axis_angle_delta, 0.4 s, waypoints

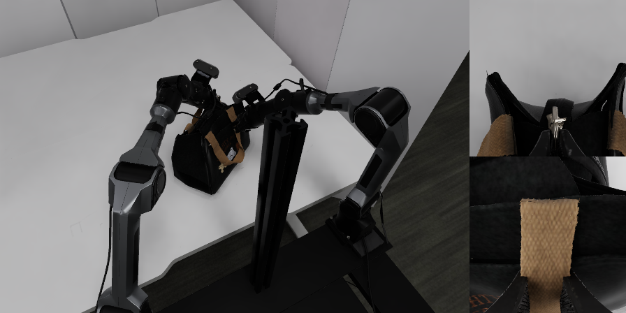R 379 -150 155, 58 39 -72, 38 -90 -18, 18. L 442 -107 213, 33 -59 -73, -89 -46 -3, 2. Camera -274 186 937, 55 -28 -79, -45 -89 0

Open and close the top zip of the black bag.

right position: 0.0 -0.1 0.0; rotation: -0.28 0.51 0.81 1.2; gripper: 0.0
left position: 0.3 0.1 -1.9; rotation: 0.48 0.85 0.21 2.1; gripper: 0.0
